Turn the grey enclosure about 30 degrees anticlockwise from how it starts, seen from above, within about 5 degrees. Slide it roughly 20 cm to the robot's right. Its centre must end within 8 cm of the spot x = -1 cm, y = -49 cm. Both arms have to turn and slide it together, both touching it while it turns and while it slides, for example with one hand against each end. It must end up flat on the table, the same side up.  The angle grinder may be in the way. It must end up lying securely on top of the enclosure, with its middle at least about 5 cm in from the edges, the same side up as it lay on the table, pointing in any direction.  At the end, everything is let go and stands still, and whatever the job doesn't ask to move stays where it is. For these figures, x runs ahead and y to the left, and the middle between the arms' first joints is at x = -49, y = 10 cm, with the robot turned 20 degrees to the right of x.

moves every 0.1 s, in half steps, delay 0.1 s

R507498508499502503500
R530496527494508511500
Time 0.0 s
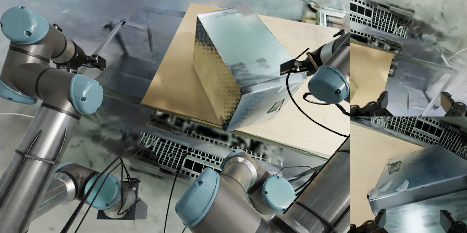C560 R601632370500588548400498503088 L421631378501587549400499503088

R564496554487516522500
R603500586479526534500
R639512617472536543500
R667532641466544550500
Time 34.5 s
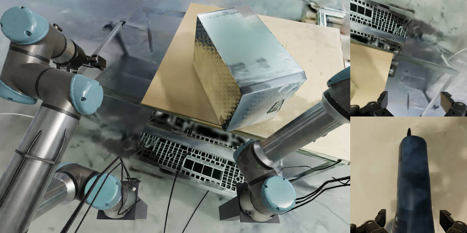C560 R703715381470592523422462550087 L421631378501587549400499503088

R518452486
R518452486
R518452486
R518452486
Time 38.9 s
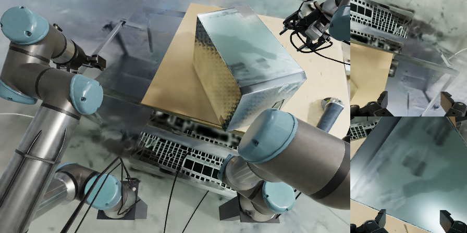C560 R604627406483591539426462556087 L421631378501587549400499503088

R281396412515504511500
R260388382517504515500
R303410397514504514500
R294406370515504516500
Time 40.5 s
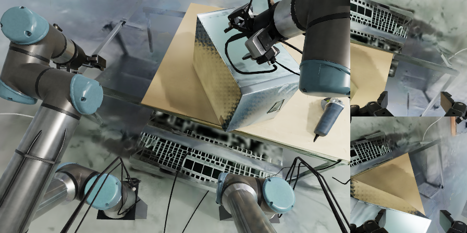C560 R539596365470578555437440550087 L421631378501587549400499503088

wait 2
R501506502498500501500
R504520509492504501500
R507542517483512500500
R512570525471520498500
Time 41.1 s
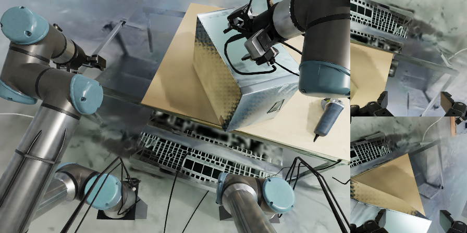C560 R539596365470578554438440551087 L421631378501587549400499503088

R516600535462528496500
R518628540452536493500
R519654542446544489500
R516674541441550482500
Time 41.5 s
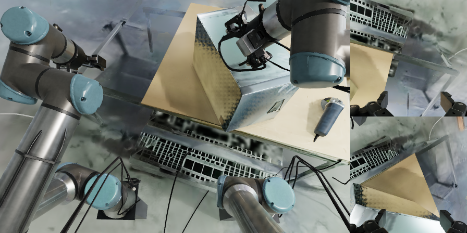C560 R540607368476586545443449565087 L421631378501587549400499503088

R515690537440554474500
R512698532443558464500
R510702526448558454500
R507700519453558447500
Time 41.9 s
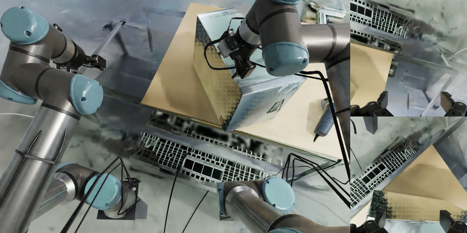C560 R542629373492596526457473586087 L421631378501587549400499503088

R505694513463556439500
R501684508472550434500
R498672505481546430500
R495656504491538428500
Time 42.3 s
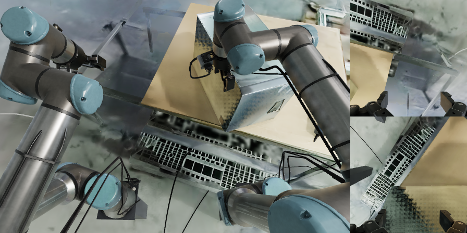C560 R543653375519598508475497597087 L421631378501587549400499503088

R493640503499532432500
R491622504507524435500
R488604503510518442500
R486586503513512450500
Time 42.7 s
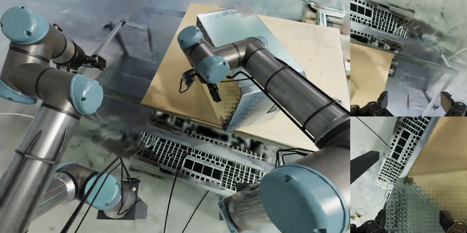C560 R542668375543590501489504599087 L421631378501587549400499503088

R488566503512508459500
R490546502510504470500
R494530502507502480500
R496518501505500490500
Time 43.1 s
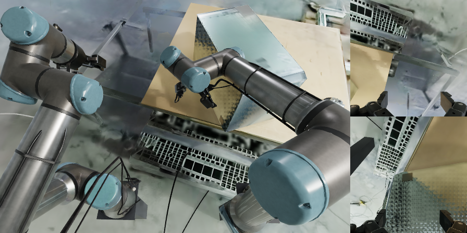C560 R540679376561579503495501600087 L421631378501587549400499503088

R499510503502500495500
R501504502
hold
hold
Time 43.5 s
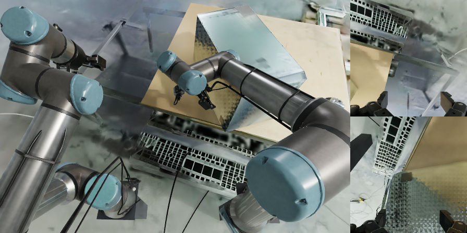C560 R540680376564577504495500600087 L421631378501587549400499503088

L503500501
L507498506500504500500
L514494514500510500500
L527490524498516501500
L538484537498524501500
L549480547498532501500
L559476558499538503500
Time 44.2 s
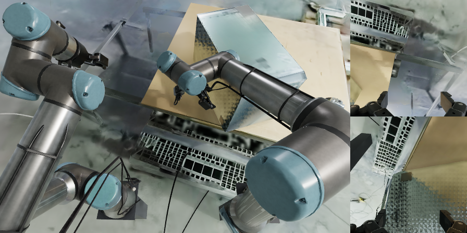C560 R540680376564577504495500600087 L424630380503588548400499509088

L569472572499546503500
L580470583501552502500
L588470592501558502500
L599470603503564501500
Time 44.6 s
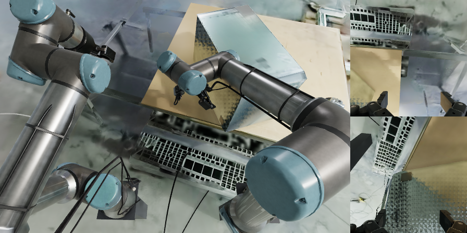C560 R540680376564577504495500600087 L432627388511588546404498527088

L604470612507568502500
L612472621509574501500
L618474630513578499500
L623478637515582500500
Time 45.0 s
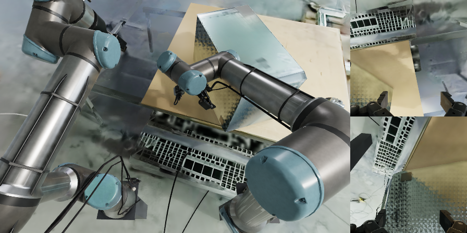C560 R540680376564577504495500600087 L443624399521588543413497549088

L625484644519584499500
L627488648523586498500
L629496653526588496500
L628502656532590494500
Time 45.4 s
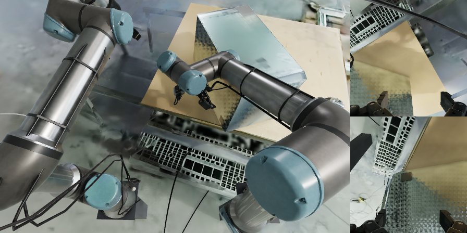C560 R540680376564577504495500600087 L459621418538584538438492578088

L627508659536590492500
L624516657539590491500
L620524657543588489500
L617532654547586488500
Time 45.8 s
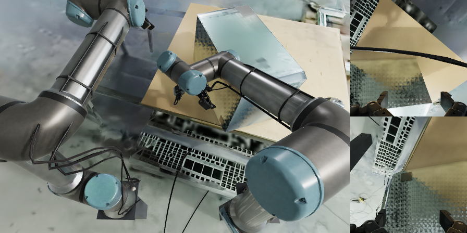C560 R540680376564577504495500600087 L475622436553578532471482594088

L611540650551584487500
L605548646554582485500
L598554640556580484500
L591562632558578484500
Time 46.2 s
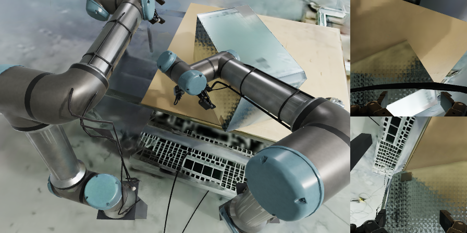C560 R540680376564577504495500600087 L488626452566571526500466594088

L583566624560574483500
L573572615561570480500
L566576607561564480500
L558578598560560478500
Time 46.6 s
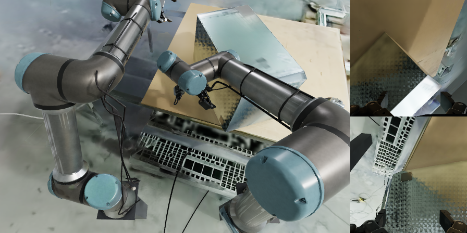C560 R540680376564577504495500600087 L500634470579559517527441576088

L552580587560556478500
L543580577558550477500
L537578567556546478500
L532576558552542479500
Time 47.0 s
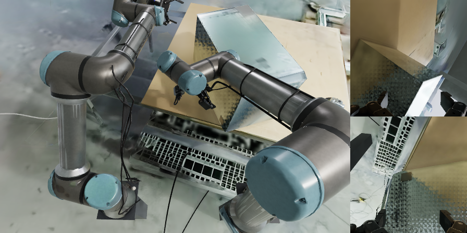C560 R540680376564577504495500600087 L507643480587548510537422551088

L524572551548538481500
L519568544545532482500
L514562535540528482500
L512554530535524484500
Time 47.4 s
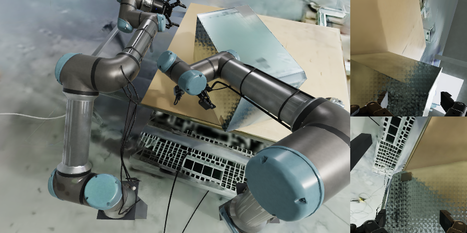C560 R540680376564577504495500600087 L510652487592539504536411528088

L507546523529518486500
L505538517523514489500
L503528512519510493500
L499518509511506496500
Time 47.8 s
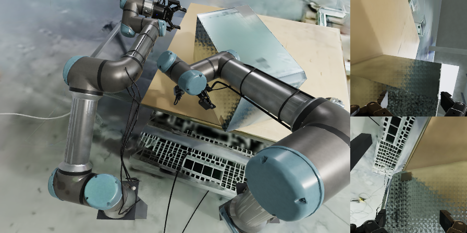C560 R540680376564577504495500600087 L512658489594533501533406513088

L498510505507504497500
L497506503
L497504503
L497502503
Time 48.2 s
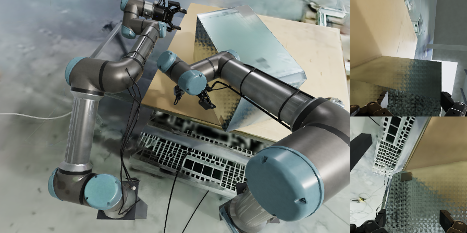C560 R540680376564577504495500600087 L512659490595532500531406509088

hold
hold
hold
hold
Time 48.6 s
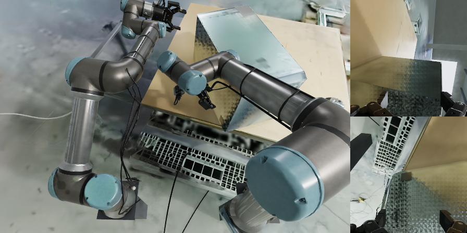C560 R540680376564577504495500600087 L512659490595531500531405509088

hold
hold
R504508500500500500460 L513502499500500500460
R510516503500500500460 L524504501500500500460
R512518502500500500460 L529506502500500500460
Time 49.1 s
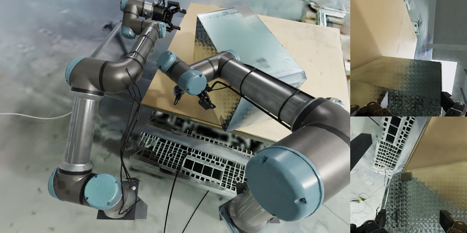C560 R540680376564577504495500600087 L512659491595531500531405509088

R517524504 L540506504
R519526505499502498460 L546508503500500500460
R521528505499502498460 L549508504500500500460
R517524506499502498460 L542508503500500500460
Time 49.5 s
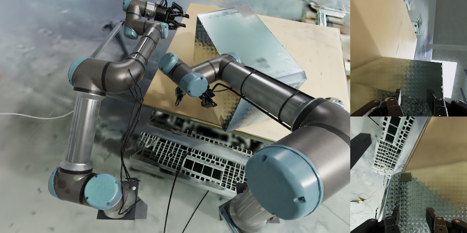C560 R542683376564577504495499600048 L515660491595531500531405509047

R519526505500500500460 L542508503500500500460
R521524505500500500460 L542508503500500500464
R522524506500500500467 L544506502500502500479
R522522506500500500483 L542506503500502500491
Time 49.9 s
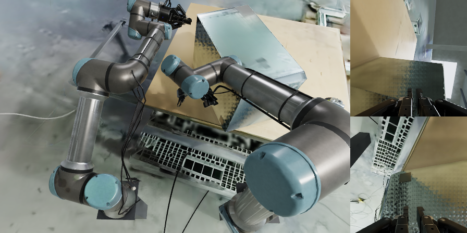C560 R544686377564577504495499600013 L520661492595531501531405509008

R522520506500500500492 L541506501500502500493
R521518505500500500494 L537506501
R521516505 L534506499
R519514505 L532506500
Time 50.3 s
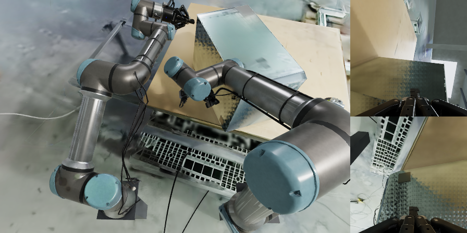C560 R546688377564577504495499600000 L524662492595531500531405509000

R517512504 L530504499
R517510504 L530504499
R514508503 L525504499
R514506503 L523504498
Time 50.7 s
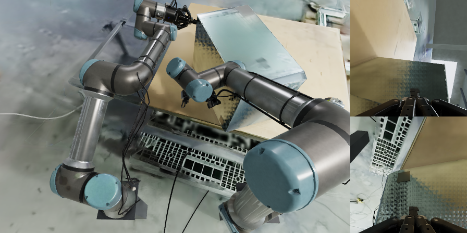C560 R548690378564577504495499600000 L527662492595531500531405509000

R512506504 L520504496
R512504502 L520502496
R512504502 L519502495
R510504503 L517502495
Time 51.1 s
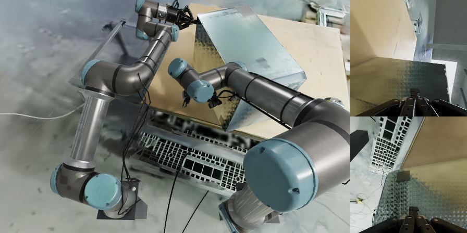C560 R550690378564577504495499600000 L529663492595531500531405509000

R510504503 L517502495
R510504503 L516502496
R507502502 L514504497
R507502502 L513504495
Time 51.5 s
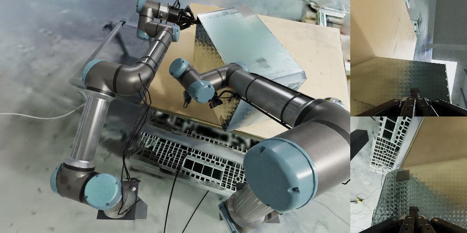C560 R551691379564577504495499600000 L531663492595531500531405509000

R507502502 L513502495
R507502502 L513502495
R507502502 L513504495
R507502502 L513502495
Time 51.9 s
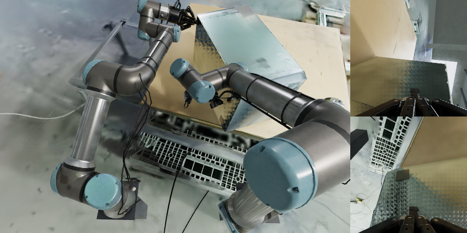C560 R551691379564577504495499600000 L532663492595531500531405509000

R507502502 L513502495
R507502502 L513502495
R507502502 L513502495
R507502502 L511502496
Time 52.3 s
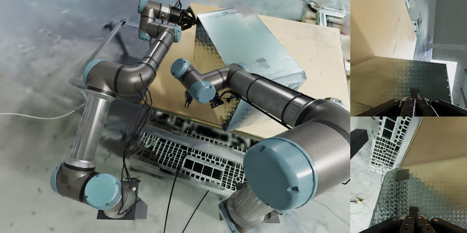C560 R552691379564577504495499600000 L533663491595531500531405509000

R505502502 L509502496
R504502500 L507502497
L507502497
L506502498
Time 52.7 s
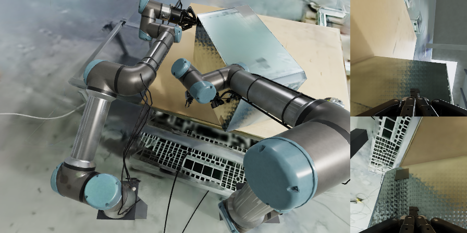C560 R552692379564577504495499600000 L533663491595531500531405509000

L504502499
hold
hold
hold
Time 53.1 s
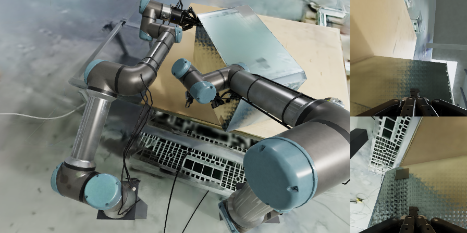C560 R553692379564577504495499600000 L534663491595531500531405509000

hold
L502500495
R501500502 L505500490
R504500500 L505500490
R506500500 L505494490
R512500497500498500500 L505490490500498500500
R516500496 L505490490500496500500
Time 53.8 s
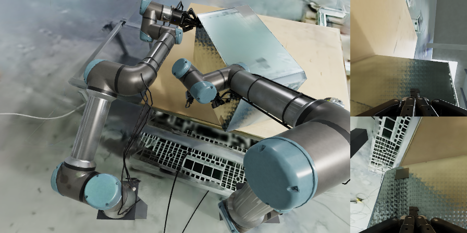C560 R553692379564577504495499600000 L535664490595531500531405509000

R522500496500496500500 L506490487
R528500493500494500500 L509490486500494500500
R534500493500494500500 L510492483502494499500
R540500493500492500500 L512490482502492499500
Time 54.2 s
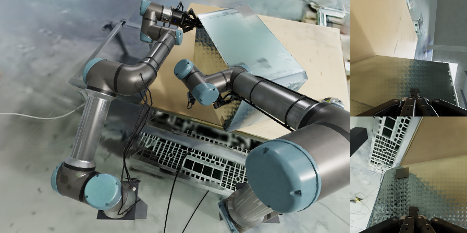C560 R555692379564577505494499600000 L535664489595532501531406510000

R500500500500500500500 L500500500500500500500
L500500500500500500500
R494500502 L497500503
R492500501 L497500503
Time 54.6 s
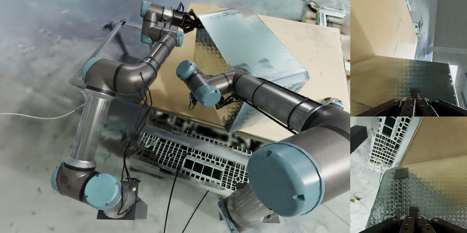C560 R557692378564577505493499600000 L535664488595532503531406510000

R494500500 L495500504
R496502500 L495498504
L494496502
L496496501
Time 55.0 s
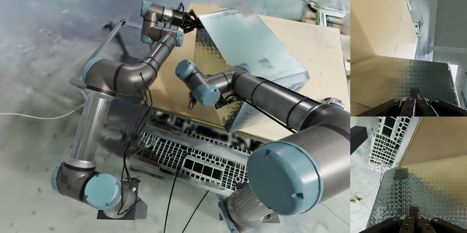C560 R556692378564577505493499600000 L535665488595532503531406510000

L496498501
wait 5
R504498500 L505498496
R508498499500498500500 L510498492
R514498499 L511498489
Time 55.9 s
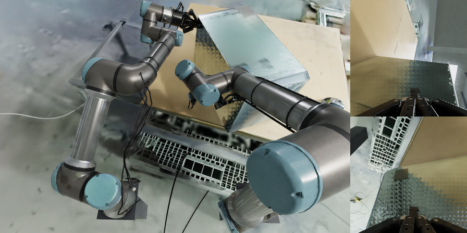C560 R556692378564577505493500600000 L535664488595532503531406510000

R520498496500496500500 L511498489500498500500
R525498497500494500500 L512496487
R528500495500494500500 L512498487502496499500
R536500494499494498500 L514498486500494500500
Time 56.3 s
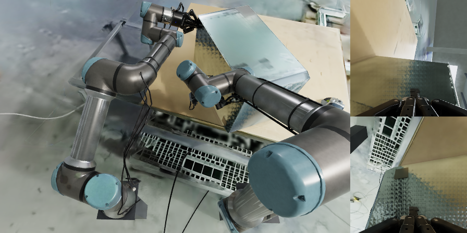C560 R557692378564577506491500600000 L535665488595532504531406510000

R541498495499492498500 L515498483500494500500
R545498493499492498500 L517498483500492500500
R547498494499492498500 L517496483500492500500
R547498494502492499500 L517496483500492500500
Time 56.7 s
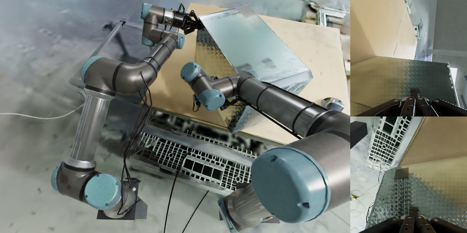C560 R560692377564577507489500599000 L536665487595532506531406511000

R547498494502492499500 L517496483500492500500
R548498496502492499500 L517496483500492500500
R548498496502492499500 L517496483500492500500
R550498495500492500500 L517498483500492500500
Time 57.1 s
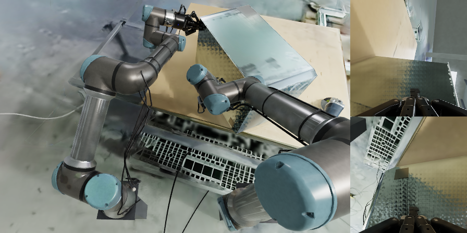C560 R566692377563577510485500599000 L538664485594532510530405512000

R550498495499492498500 L517498483500492500500
R500500500500500500500 L500500500500500500500
R500500500 L500500500500500500500
R494500500
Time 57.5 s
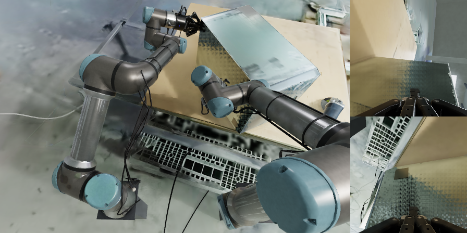C560 R569692376563577511482500598000 L539664484594532513530405513000

R492500501
R494500500 L497504503
L499504503
hold
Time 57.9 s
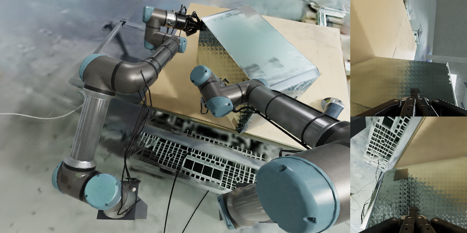C560 R569692376563577511483500599000 L538664484594532512530405512000

hold
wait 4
R506500500 L505500496
R508500499499498498500 L508500493
R514500499 L509500490
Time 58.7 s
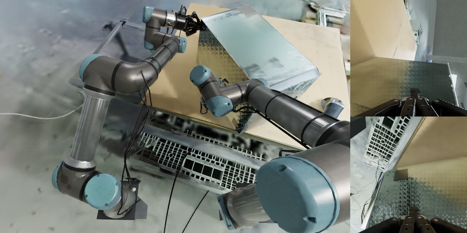C560 R568692376563577511483500599000 L538665484594532513530405512000

R521500498499496498500 L513498489
R527498498 L512494487500498500500
R529498497500494500500 L512492487500496500500
R538498498500494500500 L514492486499494498500
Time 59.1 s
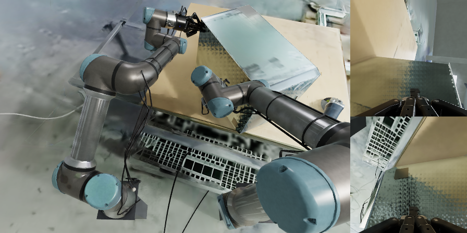C560 R570692376563577511482500598000 L539665484594532513530406513000

R542498497502492499500 L516492485499494498500
R544498498502492499500 L518492484499494498500
R546498497502492499500 L517492483500492500500
R547498499502492499500 L517492483500492500500
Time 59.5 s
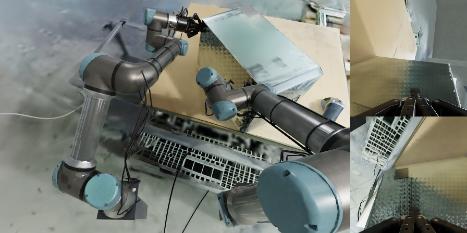C560 R574692376563577514479500598000 L540665482594532516530406514000

R547498499500492500500 L517492483500492500500
R547498499500492500500 L517492483502492499500
R548498501500492500500 L518492484502492499500
R548498501500492500500 L518492484502492499500
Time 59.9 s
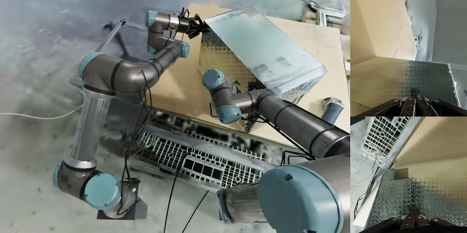C560 R579692376562577516475500597000 L542665481593532519529406515000

R549498500502492499500 L518492484500492500500
R549496500502492499500 L518494484500492500500
R500500500500500500500 L500500500500500500500
L500500500500500500500
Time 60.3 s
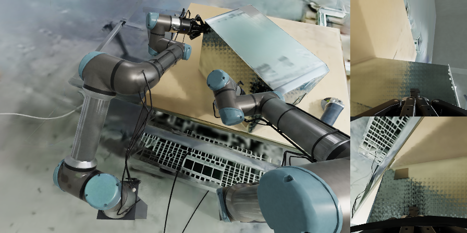C560 R582692376561577517473500596000 L543665480592532523529406516000

R483500500
R482500498 L497500503
R485500500 L497500503
R491500499 L496500501
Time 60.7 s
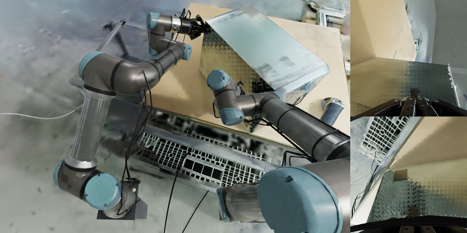C560 R582692376561577517473500596000 L543665480592532523529406516000

R496500500
hold
hold
hold
